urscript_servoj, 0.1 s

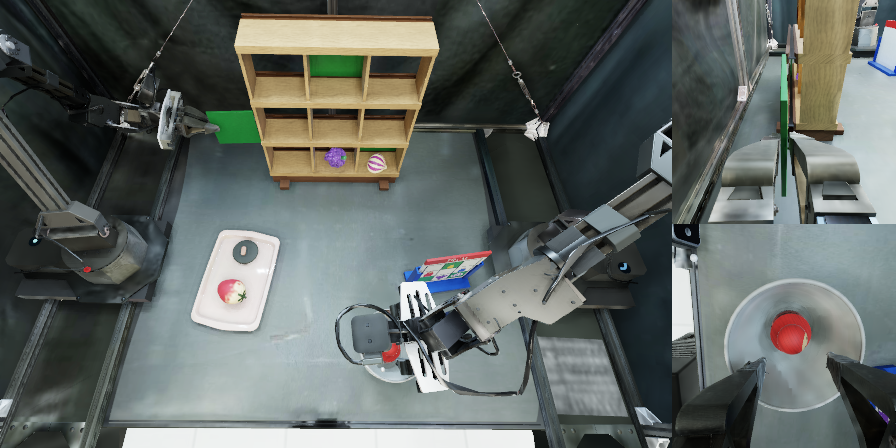R joints 32 2 20 -8 55 31, -184 -123 134, -2 24 -97, 99 10 0, 45. L joints 97 18 42 -81 81 150, 314 284 119, 5 -98 -19, -100 -5 -1, 5. Camera -259 -7 723, 46 -1 -89, 1 -100 2
servoj([0.5643, 0.0368, 0.3523, -0.1431, 0.9559, 0.5359]) # right
rq_move(64) # right
servoj([1.6954, 0.3224, 0.7350, -1.4170, 1.4109, 2.6225]) # left
rq_move(235) # left

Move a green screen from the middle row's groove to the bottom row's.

rq_move(60) # right
servoj([1.6668, 0.3562, 0.7385, -1.4155, 1.4085, 2.6512]) # left
rq_move(255) # left
